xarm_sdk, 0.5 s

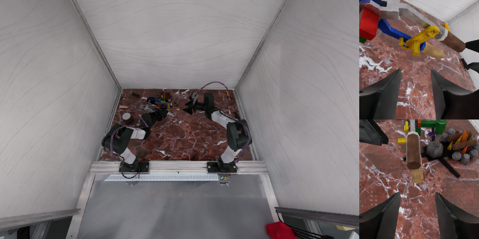R 398 -50 183, 36 90 -24, 93 -35 7, 46. L 376 105 147, 88 -48 -6, -30 -64 71, 37. Camera -178 4 964, 51 -1 -86, 0 -100 1
right.set_servo_cartesian([397.6, -50.0, 183.0, 162.6, -75.6, 86.2])
right.set_gripper_position(440)
left.set_servo_cartesian([376.2, 105.5, 147.3, 95.3, -44.9, 57.8])
left.set_gripper_position(354)

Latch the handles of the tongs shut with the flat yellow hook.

right.set_servo_cartesian([400.7, -31.2, 192.9, 153.4, -76.9, 98.5])
right.set_gripper_position(442)
left.set_servo_cartesian([375.3, 106.4, 147.1, 95.5, -45.0, 57.6])
left.set_gripper_position(351)
